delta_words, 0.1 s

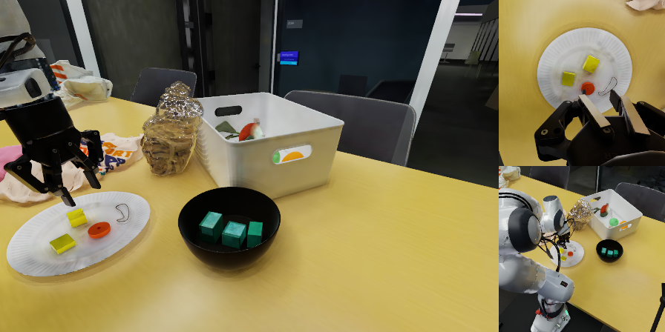R -298 250 369, 16 99 1, 40 -7 91, 48. Camera 332, 0 47 88, 100 -1 0

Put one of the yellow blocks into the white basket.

R left 22 up 4 away 3 cw 16 tipleft 9 close 1
